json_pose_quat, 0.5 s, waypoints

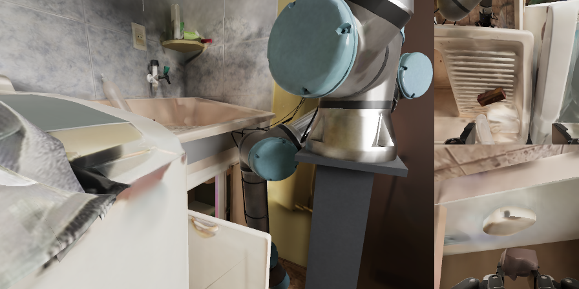R 443 105 95, 91 -15 -40, 20 98 9, 30. L 374 270 964, 45 0 -89, -1 100 0, 88. Camera -3 688 660, 53 -82 -20, -84 -54 0
{"right": {"position": [0.443, 0.105, 0.095], "rotation": [0.549, 0.108, 0.829, -0.016], "gripper": 0.030}, "left": {"position": [0.374, 0.270, 0.964], "rotation": [0.233, -0.006, 0.973, 0.001], "gripper": 0.088}}

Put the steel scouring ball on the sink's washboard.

{"right": {"position": [0.351, 0.134, 0.229], "rotation": [0.459, 0.007, 0.888, -0.003], "gripper": 0.000}}
